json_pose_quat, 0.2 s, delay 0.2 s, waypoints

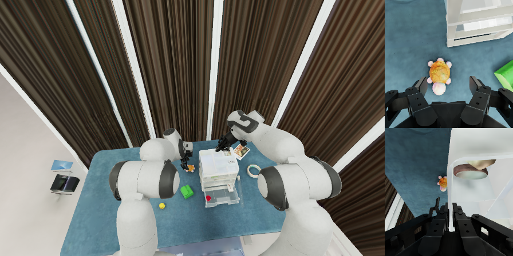R 591 -79 241, -7 62 -78, -99 -12 0, 5. L 580 117 99, -2 -27 -96, -100 4 1, 66. Camera -70 67 1103, 70 1 -71, -1 -100 -2
{"right": {"position": [0.591, -0.079, 0.241], "rotation": [0.221, -0.706, 0.626, 0.246], "gripper": 0.005}, "left": {"position": [0.580, 0.117, 0.099], "rotation": [0.099, 0.687, -0.714, 0.092], "gripper": 0.066}}

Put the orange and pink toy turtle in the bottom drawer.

{"right": {"position": [0.587, -0.079, 0.233], "rotation": [0.212, -0.709, 0.628, 0.240], "gripper": 0.000}, "left": {"position": [0.597, 0.111, 0.067], "rotation": [0.087, 0.689, -0.715, 0.082]}}
